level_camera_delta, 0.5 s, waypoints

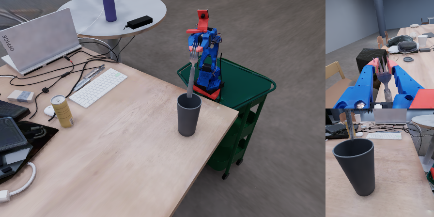R 98 375 647, -38 -8 -92, -92 13 37, 22. Camera 724, 0 69 72, 100 1 0

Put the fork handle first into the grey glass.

R499614500500500498478
